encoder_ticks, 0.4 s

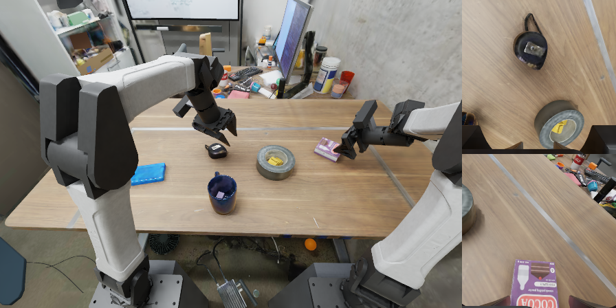R joints -28 110 73 -21 -51 -72, 441 -362 73, 65 53 -54, 74 -60 30, 74. L joints -21 109 100 -62 7 -77, 371 37 157, 24 -23 -94, 78 -53 33, 38. Camera -61 26 545, 69 2 -73, 2 -100 -1
1732,3304,2874,1814,1468,1227,74,1809,3291,3182,1339,2133,1168,38

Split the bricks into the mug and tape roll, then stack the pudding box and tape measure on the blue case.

1757,3321,2848,1862,1492,1259,74,1809,3291,3182,1339,2133,1168,38
